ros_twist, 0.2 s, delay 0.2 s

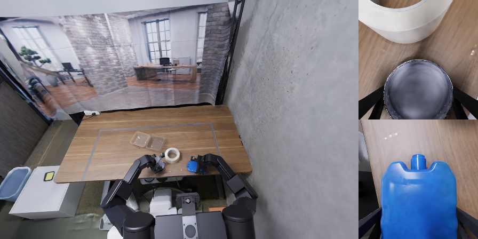R 429 -119 14, 11 46 -88, 97 -25 -1, 87. L 461 167 20, 20 -39 -90, -90 -43 -1, 85. Camera -73 42 1156, 65 -4 -75, -7 -100 -1

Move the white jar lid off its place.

right_twist: {linear: {x: 0.001, y: -0.009, z: -0.005}, angular: {x: 0.02, y: -0.01, z: 0.00}}
right_gripper: {position: 0.100}
left_twist: {linear: {x: -0.002, y: -0.001, z: -0.002}, angular: {x: 0.00, y: -0.01, z: 0.01}}
left_gripper: {position: 0.100}
